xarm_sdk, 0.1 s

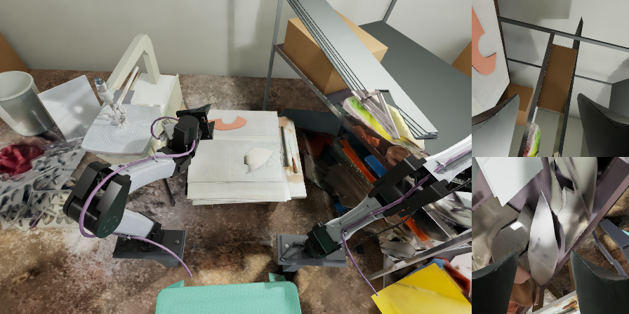R 150 -605 243, -21 -34 -92, -81 58 -3, 62. L 397 100 194, 96 -7 -27, 28 15 95, 69. Camera -173 2 879, 51 0 -86, 3 -100 2
right.set_servo_cartesian([150.3, -605.5, 243.3, -178.2, -23.6, -126.5])
right.set_gripper_position(610)
left.set_servo_cartesian([397.0, 99.7, 194.3, 106.0, 9.7, 88.4])
left.set_gripper_position(671)

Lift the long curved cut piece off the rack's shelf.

right.set_servo_cartesian([156.2, -605.5, 227.6, -179.6, -21.5, -126.8])
right.set_gripper_position(616)
left.set_servo_cartesian([401.0, 100.6, 199.4, 105.4, 9.6, 90.0])
left.set_gripper_position(678)
